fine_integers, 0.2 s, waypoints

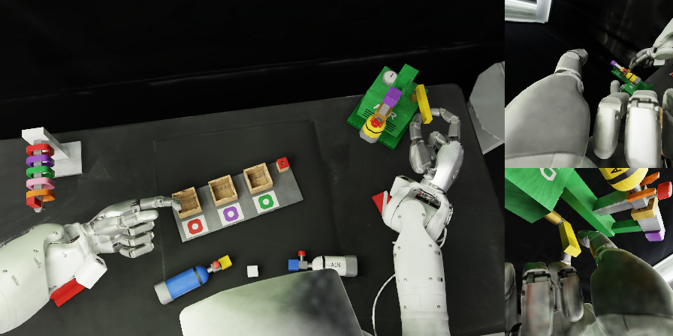R 516 -403 164, 99 14 0, -14 99 -1, 18, tips -49 -81 197, -47 -107 196, -27 -76 100, -7 -79 93, 14 -82 85. L 385 144 230, -23 -86 46, 31 -52 -80, 57, tips -52 63 198, -51 130 199, -26 77 98, -6 78 94, 16 80 88. Camera 170 25 1028, 32 -6 -94, -18 -98 0
51623,-40267,16388,-1152,15712,1060,1818,-4917,-8131,19671,-4686,-10677,19646,-2737,-7605,9980,-703,-7871,9257,1389,-8196,8457,38527,14353,22983,5353,14565,-25522,5661,-5177,6278,19811,-5083,12970,19858,-2580,7718,9848,-554,7832,9399,1591,8042,8820

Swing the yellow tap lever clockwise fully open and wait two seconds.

51715,-39707,16372,-1007,15718,928,1890,-4918,-8131,19671,-4686,-10677,19646,-2737,-7606,9980,-703,-7872,9256,1391,-8193,8459,38552,14344,23030,5335,14571,-25520,5868,-5166,6305,19810,-5063,12918,19854,-2578,7716,9851,-554,7832,9399,1592,8041,8822
